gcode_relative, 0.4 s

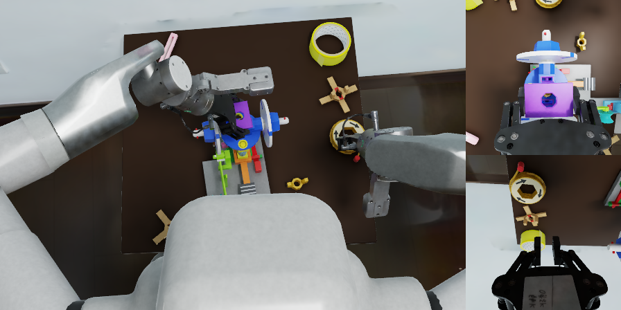R 360 -226 193, 38 5 -92, -12 99 0, 15. L 402 -1 226, 8 -51 -86, -99 -14 0, 56. Camera 10 23 1291, 28 -1 -96, -3 -100 0

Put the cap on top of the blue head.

T1 G91 G1 X0.0 Y0.0 Z0.0 A0.0 B0.0 C0.0 S14.4
T2 G91 G1 X0.6 Y-0.8 Z-11.7 A0.0 B0.0 C0.0 S41.7
